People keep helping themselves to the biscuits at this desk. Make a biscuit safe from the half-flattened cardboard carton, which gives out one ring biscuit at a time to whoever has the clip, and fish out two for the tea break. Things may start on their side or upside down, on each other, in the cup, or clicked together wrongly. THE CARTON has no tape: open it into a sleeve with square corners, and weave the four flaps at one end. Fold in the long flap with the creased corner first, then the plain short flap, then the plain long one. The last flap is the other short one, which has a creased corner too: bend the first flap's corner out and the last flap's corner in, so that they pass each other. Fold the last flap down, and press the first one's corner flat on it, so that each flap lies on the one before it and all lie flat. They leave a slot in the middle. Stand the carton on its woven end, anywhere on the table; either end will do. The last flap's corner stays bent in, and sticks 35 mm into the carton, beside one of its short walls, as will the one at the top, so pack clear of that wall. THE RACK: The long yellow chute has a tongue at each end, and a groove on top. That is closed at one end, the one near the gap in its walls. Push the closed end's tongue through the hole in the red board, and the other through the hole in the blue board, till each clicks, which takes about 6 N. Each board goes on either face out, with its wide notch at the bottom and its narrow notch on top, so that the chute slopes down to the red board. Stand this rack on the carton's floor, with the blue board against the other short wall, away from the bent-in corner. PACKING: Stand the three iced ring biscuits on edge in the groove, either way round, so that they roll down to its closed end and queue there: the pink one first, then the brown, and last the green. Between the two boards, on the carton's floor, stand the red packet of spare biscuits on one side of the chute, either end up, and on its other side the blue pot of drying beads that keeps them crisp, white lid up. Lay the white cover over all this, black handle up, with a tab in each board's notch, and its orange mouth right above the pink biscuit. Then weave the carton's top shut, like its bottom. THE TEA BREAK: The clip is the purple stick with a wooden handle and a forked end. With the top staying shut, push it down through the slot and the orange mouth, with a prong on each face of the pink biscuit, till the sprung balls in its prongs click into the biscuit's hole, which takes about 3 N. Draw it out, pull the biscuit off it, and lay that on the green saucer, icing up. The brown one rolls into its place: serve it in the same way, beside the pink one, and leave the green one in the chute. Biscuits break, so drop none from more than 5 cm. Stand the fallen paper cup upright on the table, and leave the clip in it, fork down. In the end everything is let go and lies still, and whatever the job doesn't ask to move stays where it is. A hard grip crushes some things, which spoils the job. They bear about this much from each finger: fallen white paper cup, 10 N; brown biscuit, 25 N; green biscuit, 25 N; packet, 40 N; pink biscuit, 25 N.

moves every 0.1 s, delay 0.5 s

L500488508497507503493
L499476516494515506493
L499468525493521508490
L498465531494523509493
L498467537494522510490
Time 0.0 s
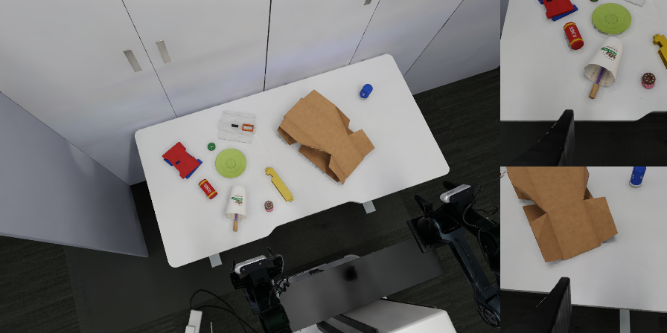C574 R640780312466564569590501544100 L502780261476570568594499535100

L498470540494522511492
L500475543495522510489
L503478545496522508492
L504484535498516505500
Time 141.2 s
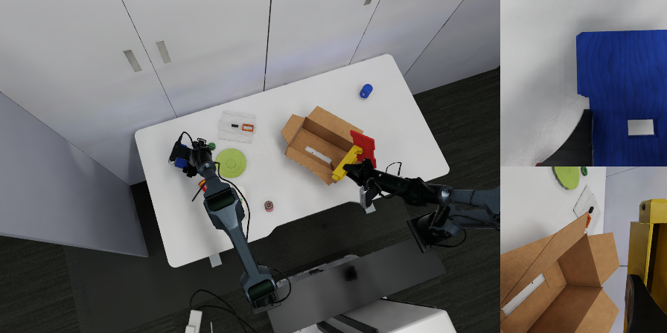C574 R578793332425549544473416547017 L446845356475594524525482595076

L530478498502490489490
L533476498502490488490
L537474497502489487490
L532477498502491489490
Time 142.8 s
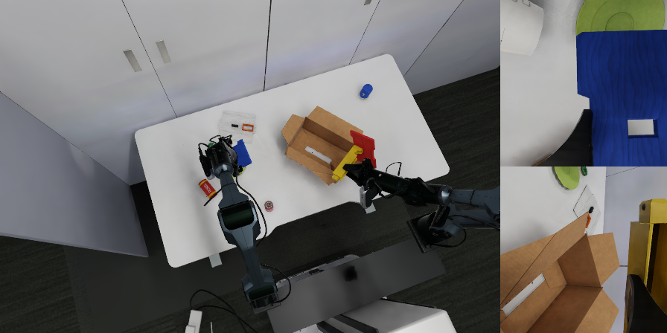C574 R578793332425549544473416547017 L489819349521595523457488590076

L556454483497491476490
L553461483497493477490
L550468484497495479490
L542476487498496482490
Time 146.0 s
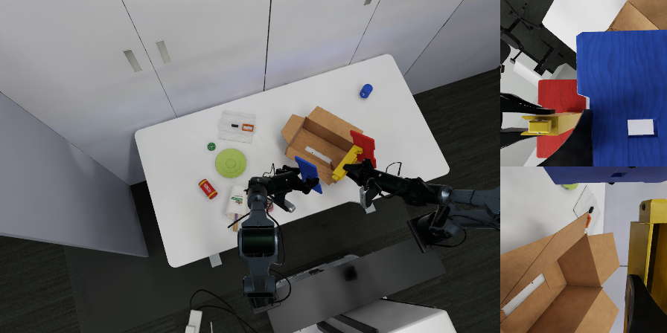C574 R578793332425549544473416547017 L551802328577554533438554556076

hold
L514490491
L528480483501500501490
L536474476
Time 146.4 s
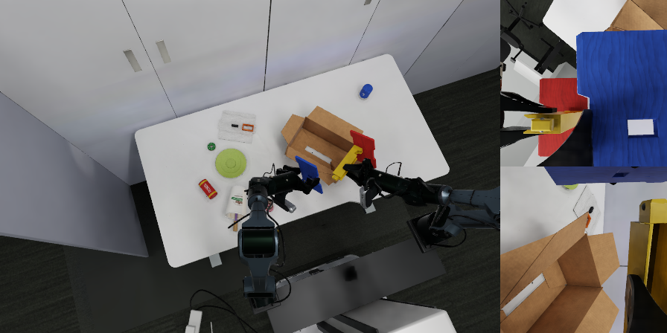C574 R578793332425549544473416547017 L551801328577554534438554557076

L536472475
L525483485
L515492496
L508500504
L507500507
L506499507
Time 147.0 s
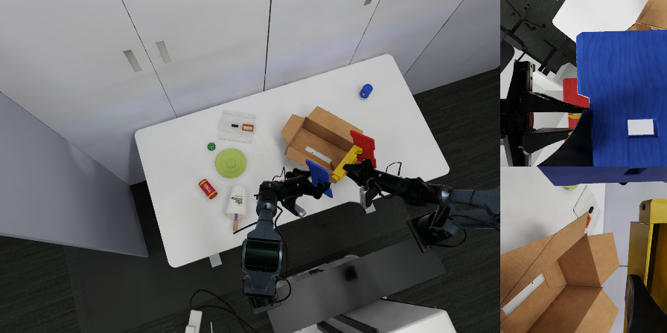C574 R578793332425549544473416547017 L562794321577554534438552559076

L503500506
L501501505
L501501505
L501501505
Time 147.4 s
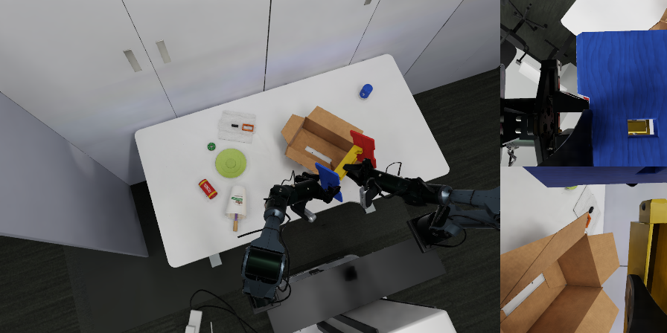C574 R578793332425549544473416547017 L566792320577554534438552558076

L501501505
L501501503
hold
hold
hold
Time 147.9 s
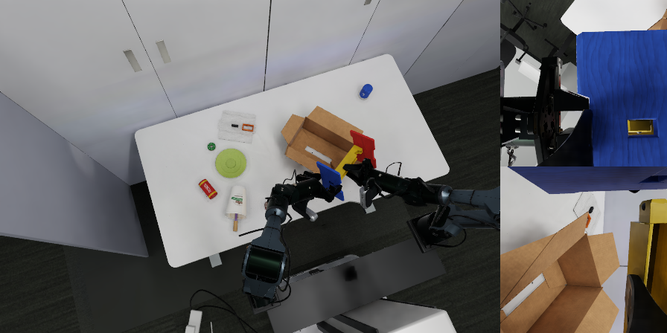C574 R578793332425549544473416547017 L567792320577554534437552558076

hold
L502500502
L504501504
L505501505
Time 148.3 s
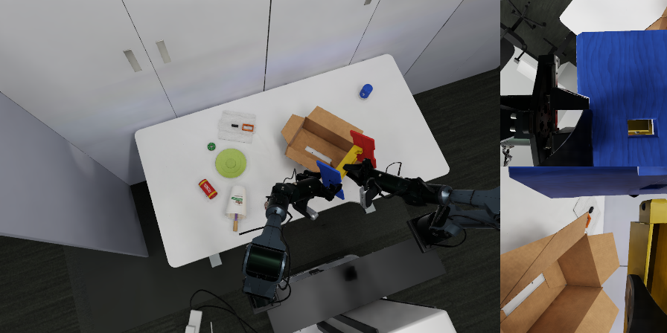C574 R578793332425549544473416547017 L567792321577554535437553557076

L505501505
R499499499 L504500504
R498499498500499500490 L504500504
R496498497 L505499504
R495497496501497501490 L505499504
R493495495501496501490 L506498505
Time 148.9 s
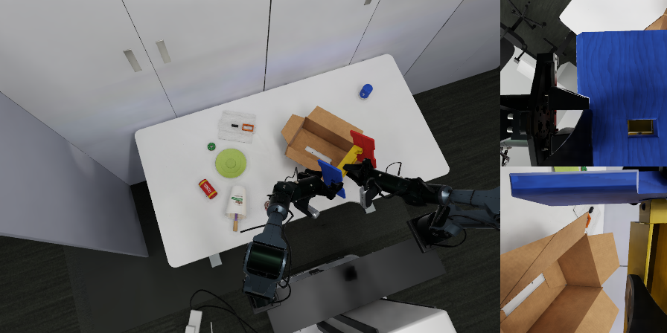C574 R578793332425549544473416547017 L568792323577554534437553557076

R492494494502496501490 L507497505
R492493494502496502490 L507497505
R493494495502497502490 L505498505502500500490
R492494495502497502490 L505497505
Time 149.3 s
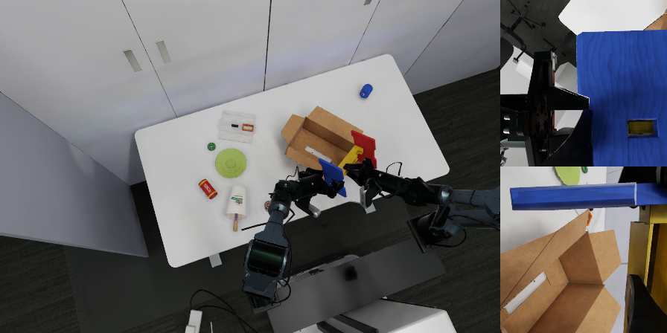C574 R579794332426550545473417549017 L569793323576554534437553557076

R492493495502496502490 L505496505
R493493497502497502490 L503496505
R495494500502498501490 L501496504
R495495500 L500496503
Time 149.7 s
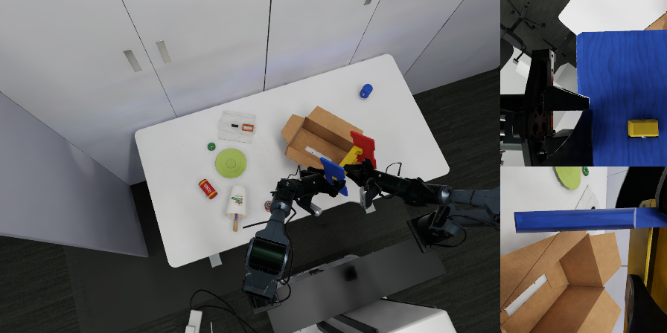C574 R578794332425550544473417548017 L570793324577555534437553557076

R497496502502499500490 L499497502
R499497503501500500490 L498497501501499499490
R499497503 L498497501
R499497502 L498497501
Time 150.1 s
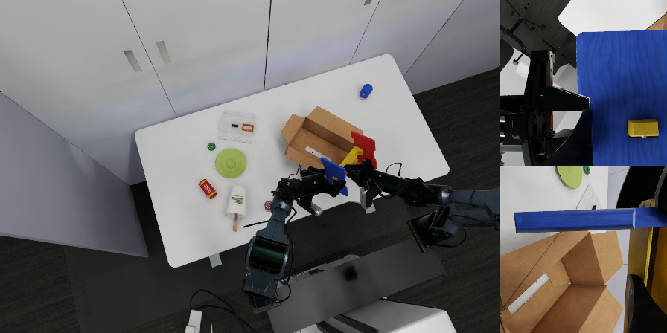C574 R579794332426550544473417549017 L571793324576555534437552557076

R498497501 L498498501
R498497501 L498498500
R498498501 L498498500
R498498502 L499498500
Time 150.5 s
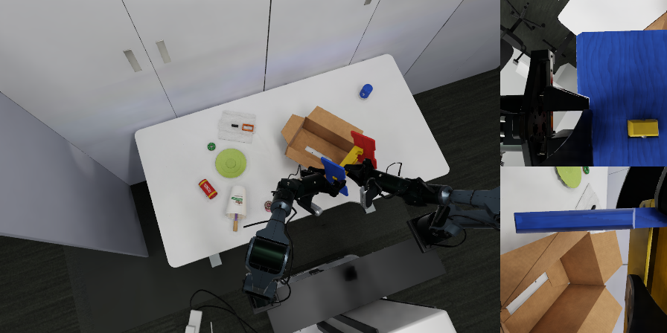C574 R579794332426550544473417548017 L571793324576555534437552557076

R498498501 L499498500
R499498501
hold
hold
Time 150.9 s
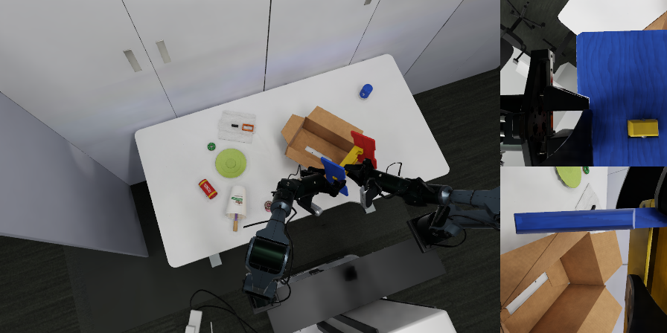C574 R579794332426550545473417548017 L571793324577554535437552557076

hold
hold
hold
L501500499500501500514
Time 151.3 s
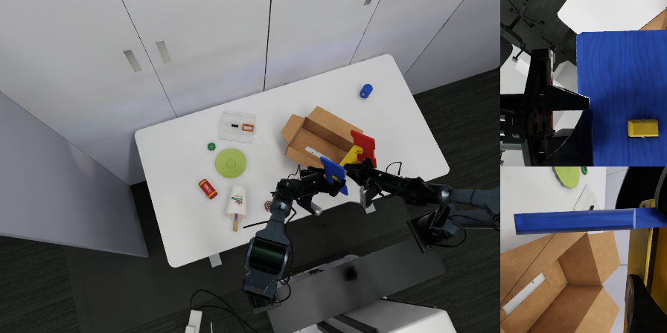C574 R578793332425550545472416547017 L570793325576554535437552557076

L501500499500501500514
L500500499500501500512
hold
hold
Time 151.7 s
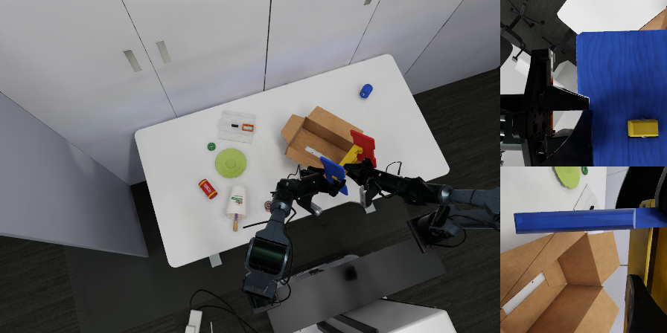C574 R578793332425550544472416547017 L570793325576554535437552557076

hold
hold
hold
hold
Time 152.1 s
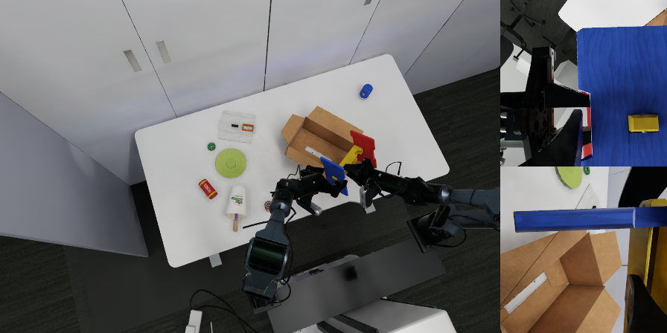C574 R578794332426550544472417548017 L570792325577553535437553557089

L489494495500500501500
L477488490500501502500
L474502488501504508496
L478521486501508513500
R490502508493504499490 L482536487501512518493
R481505516486507498490 L482542488502514520495
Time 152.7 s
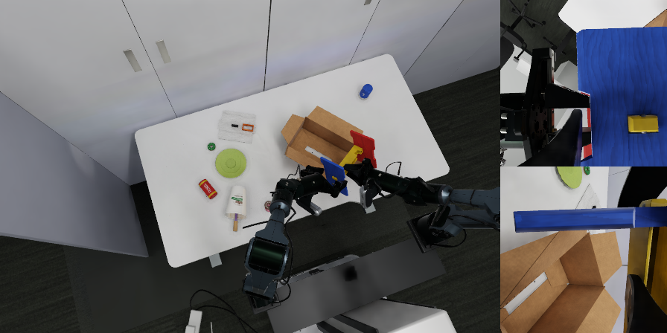C574 R578794332426550544472417548017 L570792324577554535437552558089

R477509521480510497490 L480544490503514520493
R479514522477512495490 L478543493504514520495
R481517522477512494490 L477542494504515520493
R483518522478513493490 L475541495504516520495
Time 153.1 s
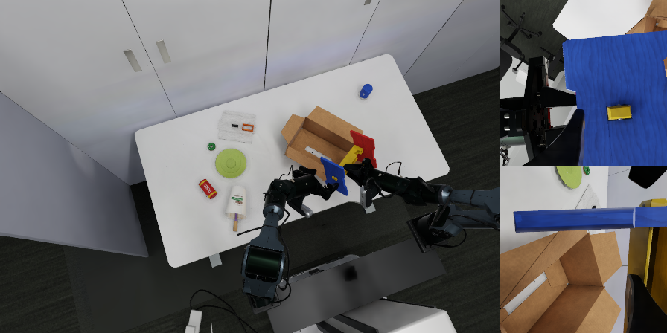C574 R578793332426550544472417548017 L562793321573561531436544563084

R486518521478513493490 L475539496505516520493
R487518521479514493490 L474536497506517519495
R490518520478515493490 L474534498506517519493
R492518520479516493490 L473533498505518518495
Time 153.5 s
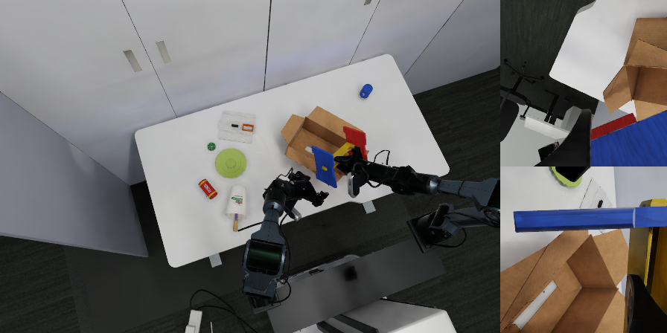C574 R570794340431559542478428566017 L557804318565573522440532573077

R495518520480516492490 L473532499505519517486
R496518520480517492490 L473531499505519517488
R499518519481517492490 L473529499505520516494
R501517519481517492490 L473528500505520516500
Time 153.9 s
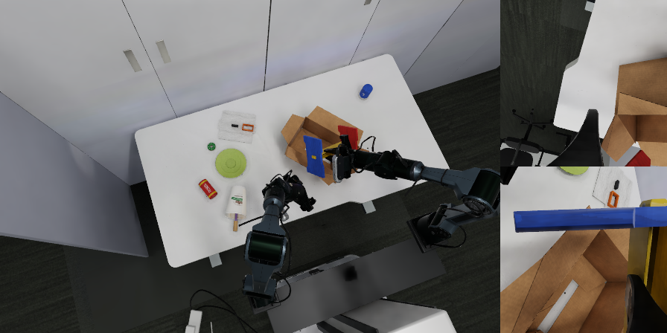C574 R564798348441571537487446583017 L550816315552584514449518584069

R503518518482518491490 L474526501505521515500
R505517517482518491490 L475525502505522514500
R507517515483519490490 L475524502504522513500
R509517515483519490490 L475523503504523513500
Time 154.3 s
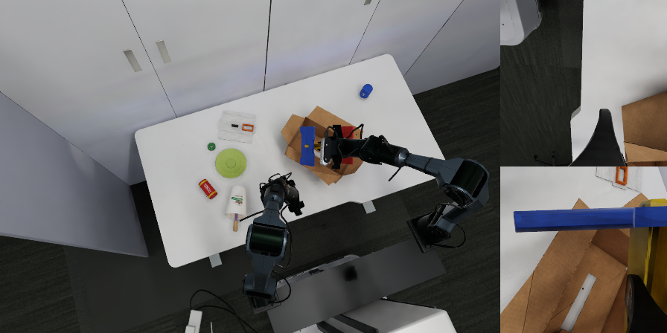C574 R560802356451582532501465594017 L542825313539592507465508594055

R512517514484519490490 L476522504504523512500
R514516513484519490490 L477521504504524512500
R515517510485518489490 L479521505504524511500
R515516508486517490490 L481519505503522510500
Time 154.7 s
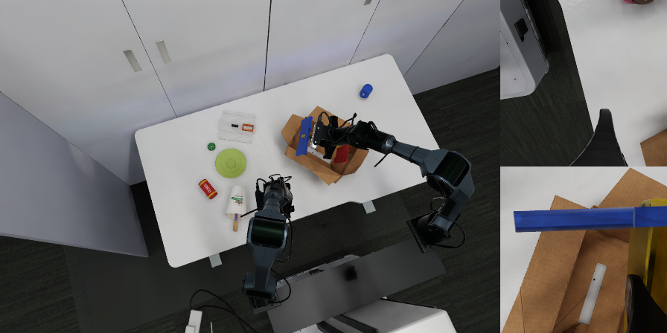C574 R559805363463589525520481596017 L534833312525597502487501599054

R514513503489512491490 L486514505503517507500
R511514499493507493490 L490511505503513505500
R509514496495503495490 L493509505502511503500
R507514495497501496490 L494508504502509503500
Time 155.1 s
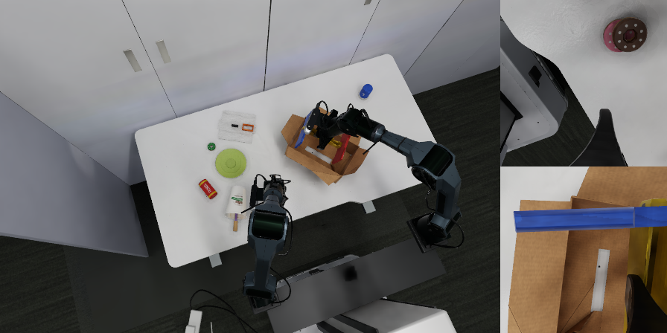C574 R560810370475595518540493592017 L526839311512599499512499599054

R507514496497500496490 L495508504502509502500
R507514496497500497490 L496507504502508502500
R507515496497500497490 L496507504502508502500
R507515496497500497490 L496507503502508502500
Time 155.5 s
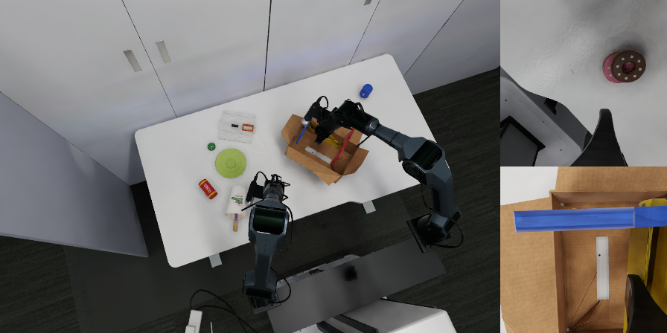C574 R562813373483598513552498586017 L521843312504600499530500595054

R506513495497500497490 L497506503502506501500
R506510494497500497490 L499505503501504501500
R506507494497500497490 L500504502
R506506495498500497490 L500504502
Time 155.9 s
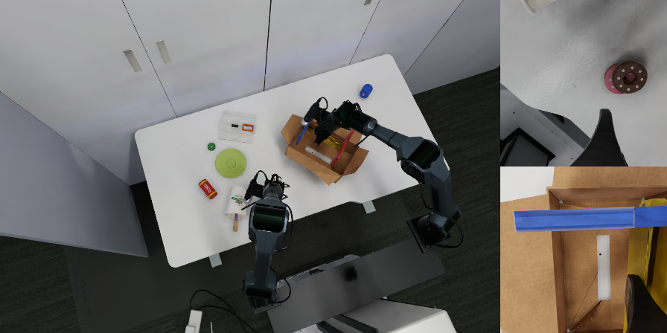C574 R562816373483598512552498585017 L520845312502600499536500593054

R506506495498500497490 L500504502
R505506495497500497490 L501504502
R505505495498500497490 L500503501
R504503496498500498490 L500501502
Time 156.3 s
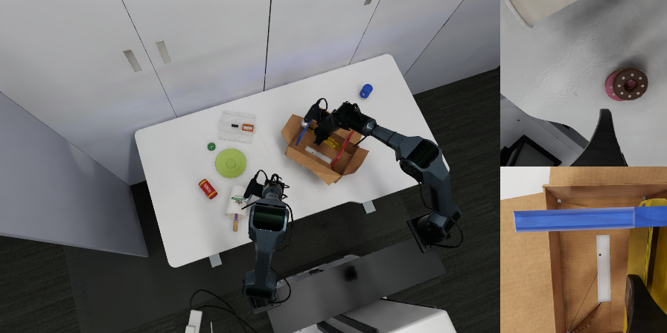C574 R562818373483598512552498585017 L519845313500600500540500592054

R503502497
R502501498
R501500498
hold
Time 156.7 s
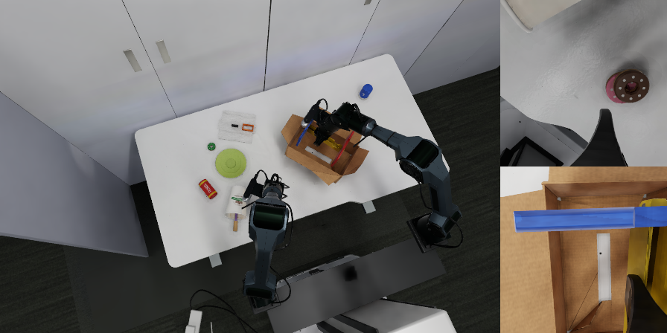C574 R563819372484598511553499585017 L519846313500600499541501591054

hold
hold
hold
R491501503499499500490
